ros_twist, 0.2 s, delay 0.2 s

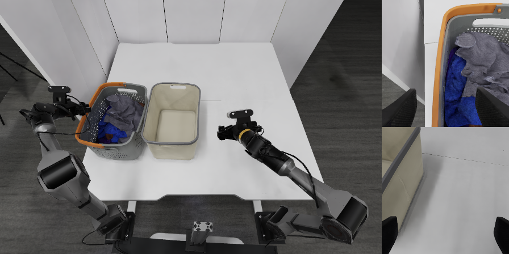R 329 -149 283, 75 13 -65, 17 -99 0, 98. L 441 505 272, 72 -4 -70, -7 -100 -2, 59. Camera -107 22 953, 54 0 -84, 0 -100 0

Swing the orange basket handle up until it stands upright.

right_twist: {linear: {x: 0.000, y: 0.000, z: 0.000}, angular: {x: 0.01, y: 0.01, z: 0.00}}
right_gripper: {position: 0.100}
left_twist: {linear: {x: 0.001, y: 0.030, z: -0.006}, angular: {x: 0.00, y: 0.00, z: 0.00}}
left_gripper: {position: 0.060}
